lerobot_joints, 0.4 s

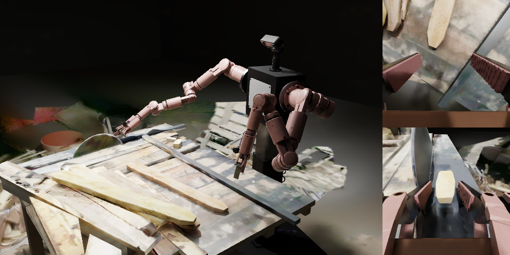R joints -54 61 88 -35 86 30 -62, 775 -448 30, 83 23 -50, 26 -97 0, 50. L joints -120 -65 101 -139 -50 137 -20, 385 440 141, 24 0 -97, -66 -73 -17, 81. Camera 1027 1613 838, -32 -88 -34, -94 34 0
{"right_j1.pos": -54.0, "right_j2.pos": 60.9, "right_j3.pos": 88.0, "right_j4.pos": -34.6, "right_j5.pos": 86.0, "right_j6.pos": 30.2, "right_j7.pos": -61.6, "right_grip.pos": 61, "left_j1.pos": -119.7, "left_j2.pos": -65.2, "left_j3.pos": 101.3, "left_j4.pos": -139.4, "left_j5.pos": -49.9, "left_j6.pos": 136.7, "left_j7.pos": -19.7, "left_grip.pos": 100}

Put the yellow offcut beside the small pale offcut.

{"right_j1.pos": -53.3, "right_j2.pos": 61.8, "right_j3.pos": 88.8, "right_j4.pos": -32.5, "right_j5.pos": 86.9, "right_j6.pos": 29.8, "right_j7.pos": -64.1, "right_grip.pos": 62, "left_j1.pos": -119.7, "left_j2.pos": -65.2, "left_j3.pos": 101.3, "left_j4.pos": -139.4, "left_j5.pos": -49.9, "left_j6.pos": 136.7, "left_j7.pos": -19.7, "left_grip.pos": 100}
